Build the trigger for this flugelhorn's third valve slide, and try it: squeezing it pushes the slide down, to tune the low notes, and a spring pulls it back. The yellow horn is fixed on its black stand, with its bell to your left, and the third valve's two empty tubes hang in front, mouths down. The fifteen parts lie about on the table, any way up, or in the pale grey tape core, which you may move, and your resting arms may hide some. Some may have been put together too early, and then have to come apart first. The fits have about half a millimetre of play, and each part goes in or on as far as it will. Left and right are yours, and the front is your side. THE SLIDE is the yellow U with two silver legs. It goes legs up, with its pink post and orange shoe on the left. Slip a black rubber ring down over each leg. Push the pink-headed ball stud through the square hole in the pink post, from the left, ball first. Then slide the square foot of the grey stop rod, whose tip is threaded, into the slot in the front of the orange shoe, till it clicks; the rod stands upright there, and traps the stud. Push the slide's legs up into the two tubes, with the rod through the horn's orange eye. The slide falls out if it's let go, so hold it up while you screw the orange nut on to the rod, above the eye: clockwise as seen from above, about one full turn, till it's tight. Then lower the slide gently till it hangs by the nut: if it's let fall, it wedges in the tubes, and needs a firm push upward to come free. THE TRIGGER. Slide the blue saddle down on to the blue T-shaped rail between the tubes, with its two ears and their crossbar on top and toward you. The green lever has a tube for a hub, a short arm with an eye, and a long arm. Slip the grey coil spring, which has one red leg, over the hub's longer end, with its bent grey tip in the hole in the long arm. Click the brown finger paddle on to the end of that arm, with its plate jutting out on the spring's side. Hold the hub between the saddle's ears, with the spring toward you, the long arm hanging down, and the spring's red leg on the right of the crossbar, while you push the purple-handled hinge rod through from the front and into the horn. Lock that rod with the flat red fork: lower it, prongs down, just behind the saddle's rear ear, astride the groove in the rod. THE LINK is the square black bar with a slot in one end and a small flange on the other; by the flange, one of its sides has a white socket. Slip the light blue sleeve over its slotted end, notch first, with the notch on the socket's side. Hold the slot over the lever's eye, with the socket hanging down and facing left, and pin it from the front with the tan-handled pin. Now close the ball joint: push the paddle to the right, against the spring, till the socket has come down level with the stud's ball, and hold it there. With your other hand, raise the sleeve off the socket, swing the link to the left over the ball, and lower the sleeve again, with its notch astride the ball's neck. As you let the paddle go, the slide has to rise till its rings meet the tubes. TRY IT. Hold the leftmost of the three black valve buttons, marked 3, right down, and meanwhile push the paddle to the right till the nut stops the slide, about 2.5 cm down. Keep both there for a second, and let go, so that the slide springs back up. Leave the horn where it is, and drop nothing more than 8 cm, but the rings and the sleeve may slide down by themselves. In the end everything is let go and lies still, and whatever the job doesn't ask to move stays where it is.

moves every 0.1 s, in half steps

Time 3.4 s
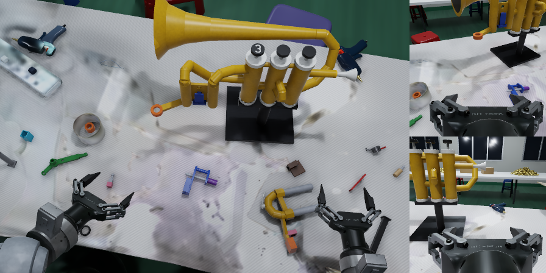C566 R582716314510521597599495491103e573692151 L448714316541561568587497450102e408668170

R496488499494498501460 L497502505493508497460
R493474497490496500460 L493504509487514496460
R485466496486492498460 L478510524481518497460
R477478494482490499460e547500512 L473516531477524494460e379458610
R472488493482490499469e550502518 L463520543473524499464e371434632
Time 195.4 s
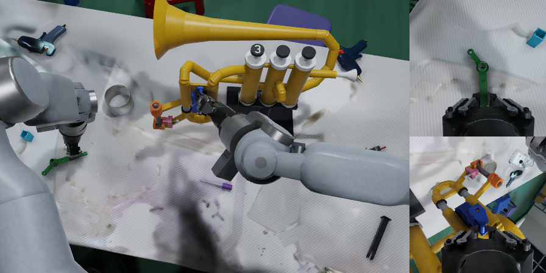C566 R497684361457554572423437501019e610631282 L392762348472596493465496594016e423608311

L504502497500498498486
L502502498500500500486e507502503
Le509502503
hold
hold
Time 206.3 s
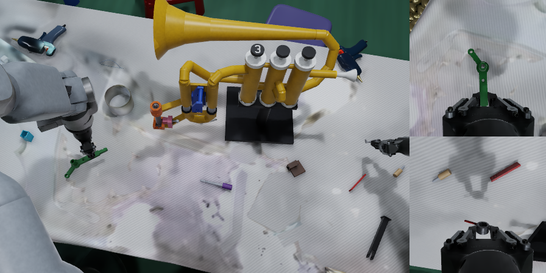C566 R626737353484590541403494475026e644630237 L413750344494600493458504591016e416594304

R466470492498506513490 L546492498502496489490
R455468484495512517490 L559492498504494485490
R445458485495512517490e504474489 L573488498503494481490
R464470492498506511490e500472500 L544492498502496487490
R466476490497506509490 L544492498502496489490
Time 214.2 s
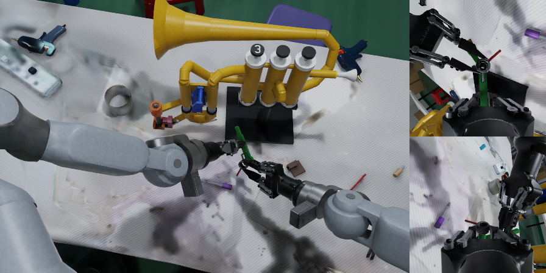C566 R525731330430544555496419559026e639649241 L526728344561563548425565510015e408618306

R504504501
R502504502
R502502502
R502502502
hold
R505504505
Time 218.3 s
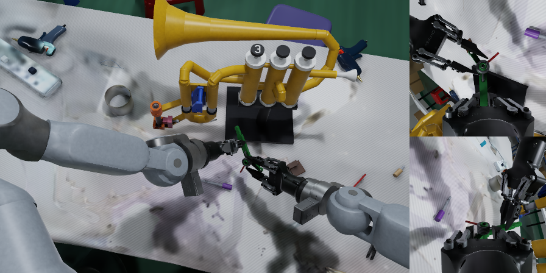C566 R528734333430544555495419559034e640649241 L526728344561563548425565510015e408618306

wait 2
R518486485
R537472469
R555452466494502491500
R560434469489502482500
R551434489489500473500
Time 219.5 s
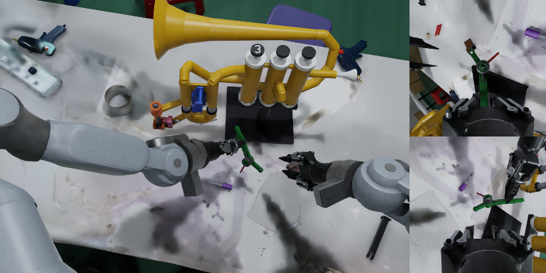C566 R551721327456579542468442575034e643633239 L526728344561563548425565510015e408618306

R532508531486500468500
R534516533486502468500
R533524527484502468500
R533526529484502466500
R532530531484502466500
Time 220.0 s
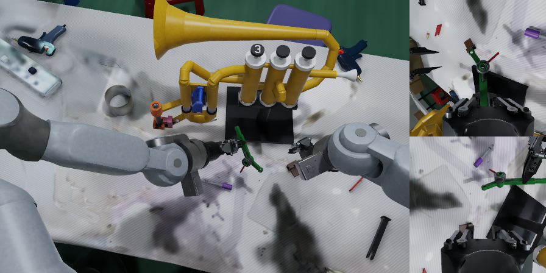C566 R560726332482594530455465582034e634628257 L526728344561563548425565510015e408618306

R530534531484502466500
R529542529482502467500
R525542528485502470500e437506568
R518528523491502481500e457510544
R510528510494502487500
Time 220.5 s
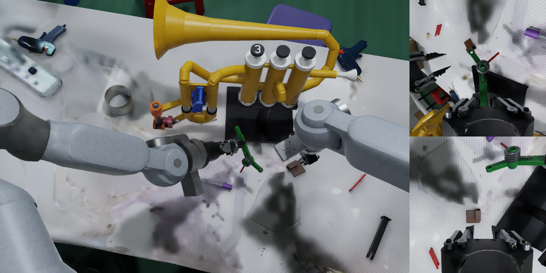C566 R566734338505598518450487586034e620627274 L526728344561563548425565510015e408618306

R509528507494502489500
R503528504494500489500
R505522505494500491500
R503518506497500492500
R507516505497502494500
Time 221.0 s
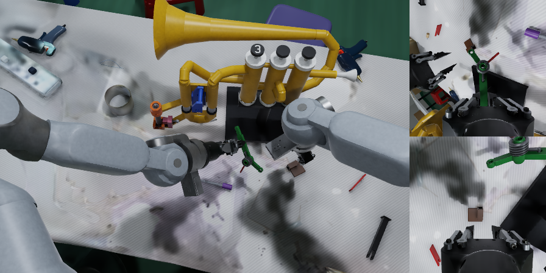C566 R567738339512598514449494586034e614628279 L526728344561563548425565510015e408618306

R505516503497502494500
R505516503497500494500
R502514502497500494500
R502508500e486494511
Re491492506
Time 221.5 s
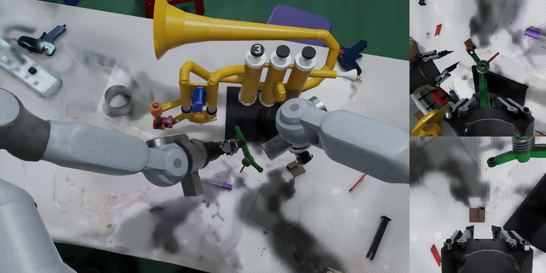C566 R568741339516598511450498586034e610629281 L526728344561563548425565510015e408618306

R503500504
hold
hold
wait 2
R500528498498500502500
R498550498
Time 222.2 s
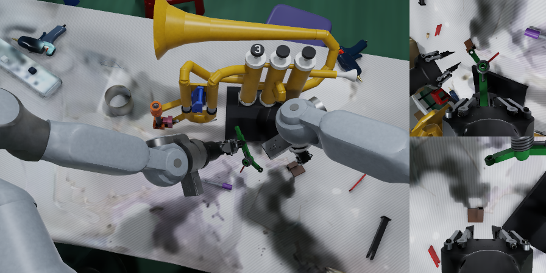C566 R568744340516598512450498586034e610630282 L526728344561563548425565510015e408618306

R501558492496502503500
R499532496
R504524499
R502526502
R504530499
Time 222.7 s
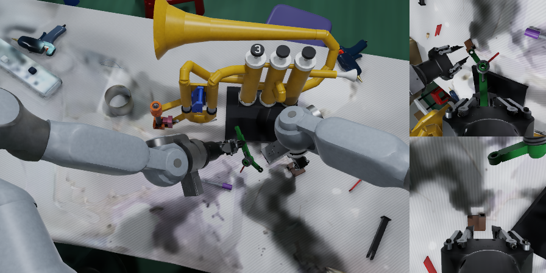C566 R568753339515598510451498587034e609635282 L526728344561563548425565510015e408618306

R504524499
R504518501
R502516502e503520495
R502516502498498502500e505520493
R502516498
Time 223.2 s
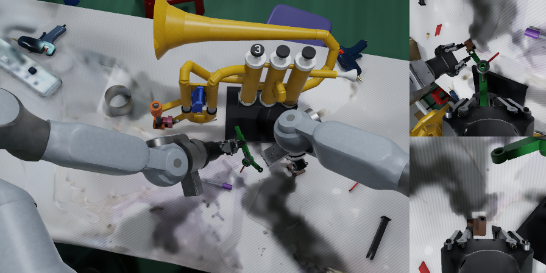C566 R569758340514598510450499586034e608639282 L526728344561563548425565510015e408618306

R508512501
R504508499500502500465
R502504500500502500465
R502500500500500500477
R500500500500500500485
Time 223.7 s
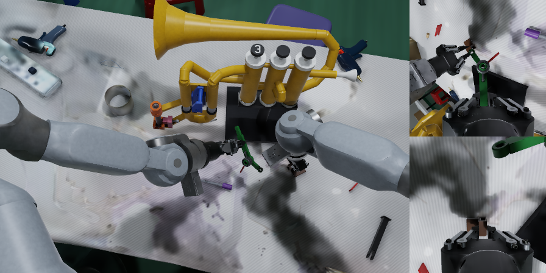C566 R569759340514599510450498587016e609640281 L526728344561563548425565510015e408618306

R500500500500500500485
R500500500500500500485
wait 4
R500474500 L494490503496494499490
R500446498500502502490 L489482506491488497490
R489434498498514513490 L486472511487484494490
R481442493493526519490 L483474509483480493490
R472456491494530521490 L479476510483478493490
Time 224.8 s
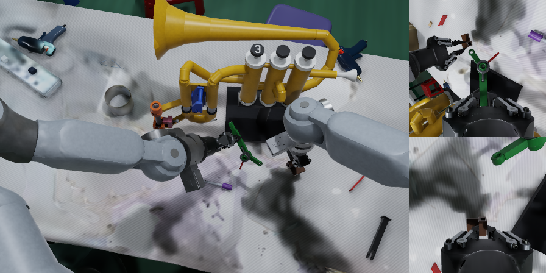C566 R566748337506600505462498592016e613636279 L522724346557567548427568492015e404617303

R466464492494532523490 L481478505483478493490
R463472484492532524490 L480482503483478493490
R460476483492530524490 L480482503483480493490
R456480481494530523490 L480486503483480493490
R456482481494530523490 L482486503484478491490
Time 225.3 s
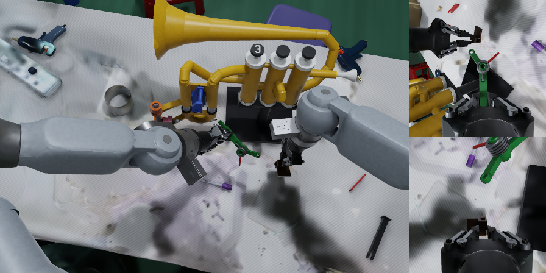C566 R556742333487599500487498599016e617639275 L518721346552571547434568469015e399617299

R453482478492530524490 L482488499482478491490
R454484480492530524490e519516478 L479492496483478493490
R452486480492530524490e519506480 L482490499483478493490
R456486479492530522490 L483492495482480491490
R455486477494528521490 L483490497482480491490
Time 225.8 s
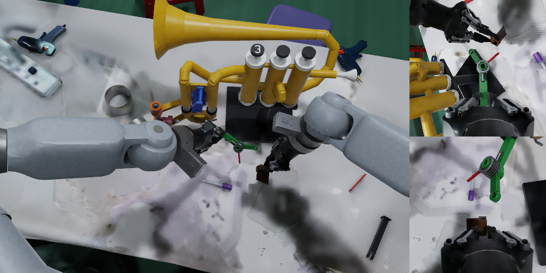C566 R539738327463593500518508598016e622640270 L513718346548576544449565444015e394619295

R466488480495528519490 L483492493482478491490
R463490476491528520490 L484492493482478491490
R461492476491528520490e517492483 L484494491482480491490
R458490479494530521490 L486494492483480493490
R455490475492530524490 L486494490483478493490
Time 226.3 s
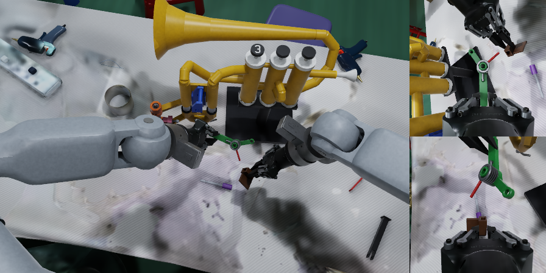C566 R528735323448585506539518590016e627637266 L510717344546579541465558427015e390620291

R452492472490528524490e521524470 L488494488482480491490
R451490476492528524490e518516475 L488494488482480489490
R453492478494528521490 L488494490482478491490
R455494473492528522490 L490494490482480491490e492492491
R451490474492530524490 L492492487482480491490e492488491
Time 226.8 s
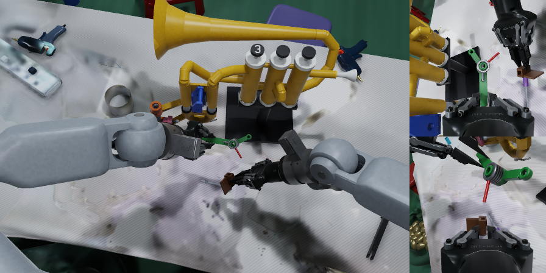C566 R514732318433572518558536573016e631645258 L508715340546582535487545411015e387621288

R453488476492530524490e512514478 L490494488482480491490
R453490474492528524490e509508484 L491496485482480491490
R457492475492528522490 L494496487482480491490
R457494473490528524490 L495494485482480491490
R455490475492528526490 L495494485480480489490e494488491
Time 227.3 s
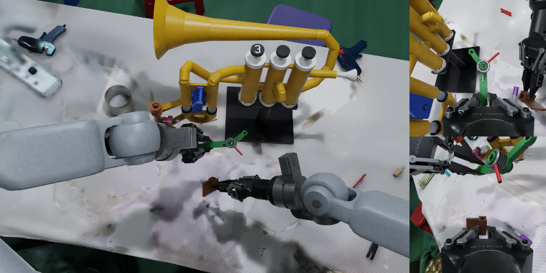C566 R501729314426558534566554552016e633653252 L507713336547583528508528404015e385622285

R458490479492530524490 L497494484480482489490e495484493
R458490479490530524490 L496496487482482491490
R458488479490528524490 L495498485482480491490
R460490481492528524490 L499496484482480491490
R460486483492528524490 L503496481480482489490e497488494
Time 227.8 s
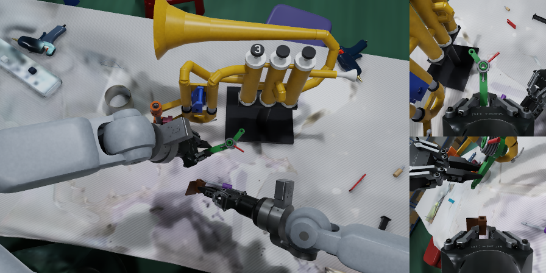C566 R491725312427545551564571530016e631665246 L507712332551583522526509404015e383621283

R462488482490528524490e478562469 L503496483480482489490e497484494
R467484487492528526490e476564468 L500500486482482491490
R472484491492530526490 L503500483480482491490
R486482498490530524490 L505502483480482489490
R495480505492526524490 L508502486482484489490e500488498
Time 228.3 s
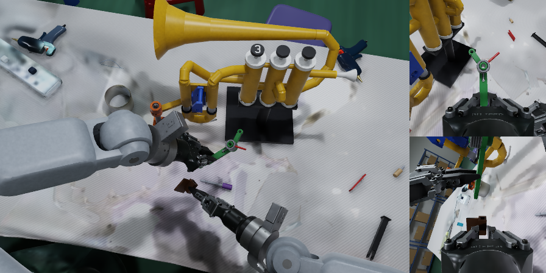C566 R486721312435534568553585508016e626677239 L509711327556581515541488410015e383620282

R501486506496516515490 L503502493489490494490e502482502
R503492504497506507490 L500506498493494497490
R507490507 L502506498493494497490
R510490508 L501510496493494497490
R512492508 L503508495493494497490e507484507
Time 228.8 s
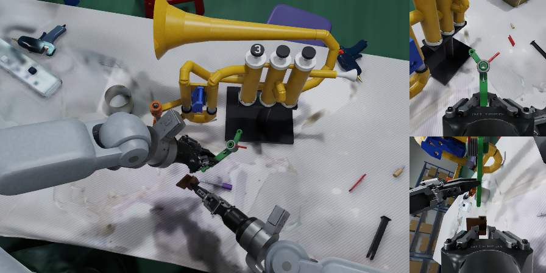C566 R487719314437533570549587503016e626679237 L510712326558580513546480414015e383618282

R512492508 L501508496493494497490e507480507
R512492508500502502490 L500508498496496499490
R509492507e502502489 L499508496496496499490
R505494503 L502504498
hold
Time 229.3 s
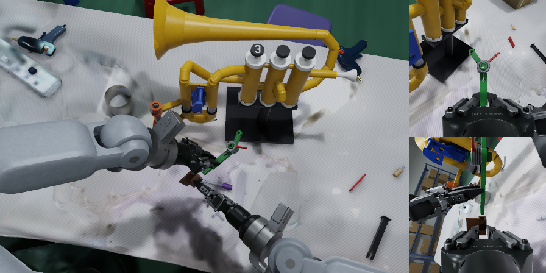C566 R489718315437532571548588503016e626679236 L511713326559580512549477416015e384616284

hold
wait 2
R505496503500502502490
R509494505500506502490
R511494504501506504490
R507494503501504504490
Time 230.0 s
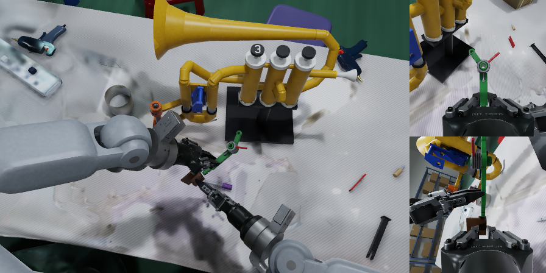C566 R491717316438530573546589502016e627679235 L511713326559580512549476416015e384616284

R507498505
R505498503
R502498502
R502498502
R502498502
R503498504
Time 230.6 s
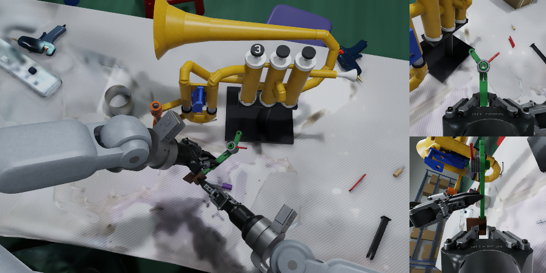C566 R492716316439530573546589502016e627679234 L511713326559580512549476416015e384616284

hold
R502498502
R502498502
R503496504
R505496505
R509494507
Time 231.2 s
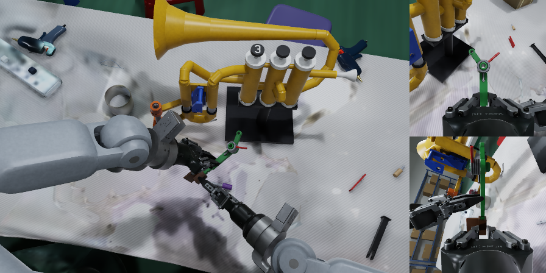C566 R492716317439530573546589502016e628678234 L511713326559580512549476416015e384616284

R512494508
R514492510
R511494506
R509494507
R512494510
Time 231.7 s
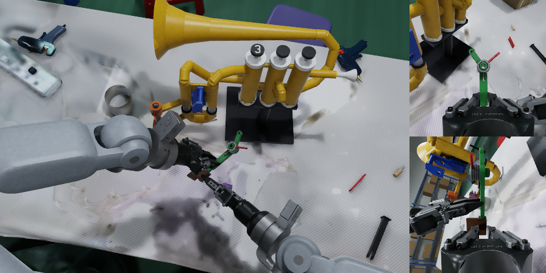C566 R494715318438530573546589502016e629677233 L511713326560579512549476416015e384616284

R512492512
R517492513
R519490515 L496502499
R519490517 L494504499
R520490519 L494504501
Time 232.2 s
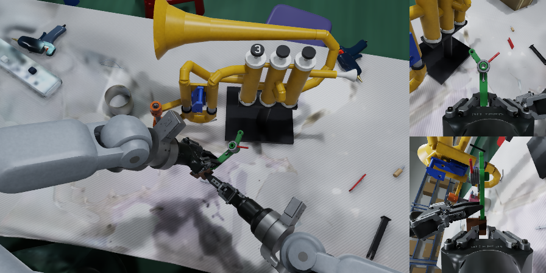C566 R496714319438531572546589502016e630675233 L511712326560579512548476416015e384616284

R519492517 L494506499
R519492517 L494506499
R500500500500500500490 L492506499
R500500500 L492508499
L492508499
L492506499
L492506499
R505498505 L491508497
R508498509 L491510495496500503490
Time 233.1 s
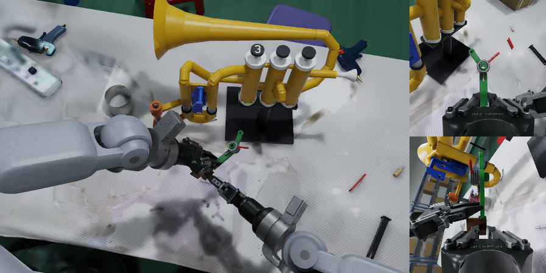C566 R496714319437531571545589501016e631675233 L511712325560579512548476416015e384616284

R510496510502504500490 L491510495
R513494516504506497490 L493510495
R515494518504506497490 L493512493497500505490e509480507
R513494518504504499490 L492514491e512476508
R511494516 L492510491
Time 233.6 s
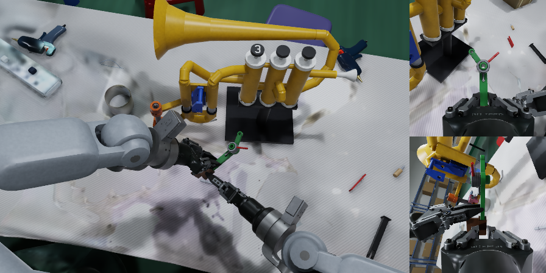C566 R497714319438531572546589501016e631675233 L511713325559580511549476416015e386613285

R511494516 L492510491
R511494514 L492510491
R513494514 L494510491
R513494516 L494510491
R511494516 L494510491
R511494514 L492510491
R513494514 L492510491
R508496511 L495508493
R505498507 L497506494
R503498504500502500490 L497504496498500502490
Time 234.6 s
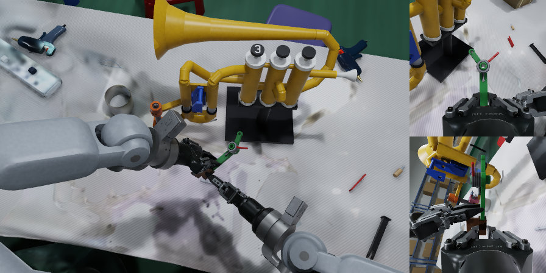C566 R497714319438530572546589502016e631675233 L511713325559580511549475416015e386613285

R500500500 L498502498
R500500500500498500490 L500500500500500500490e507482503
R500500502500498500514 Le507482503
R503498504500500500509
R503498504502502500507
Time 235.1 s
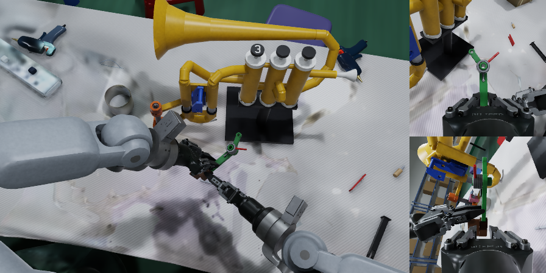C566 R496714319437531572546589502024e631675233 L510714325558580511549475416015e387611285

L502496502
L502496502
L502496502
L502496502
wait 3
R519492480 L498486498505496495490
R536482461 L494472499510492490490
R544492462505490491508 L486474488514490487490
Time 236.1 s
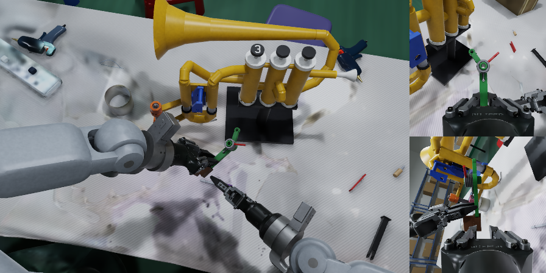C566 R501712314437531571547588503025e634671229 L509709326562577518551478417015e382614279

R538500471511480484508 L479480483518486485490
R539514491515478479505 L474490478517486483490
R535526500517476479500 L476492476515486481490
R534534508516476477500 L472496480515486481490
R535540512516476477500 L471498483517486483490
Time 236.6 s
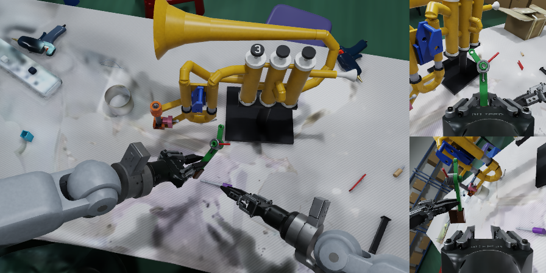C566 R508718310428534560558577527031e640662226 L502705325569561539559485421015e371626256

R531536513516474477500e505488503 L467500485517486483490
R531540515514476477500e501492506 L467498487517486483490
R532534519517478479500 L466500492517486483490
R527536518516476477500 L464500494517488483490
R523536514516474477500 L459502499518486485490
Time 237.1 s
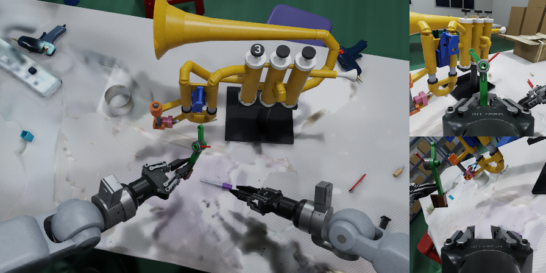C566 R514727311423541549563560549031e640659228 L494703324572542555565489425015e367633237

R523532516517474479500 L458504503518486485490
R523534516517474479500 L460504503518486485490e500516467
R523534516516476477500 L456506506518486487490e501522473
R521534515516476477500 L457506510518484485490
R519532513515474479500 L457508511520484484490
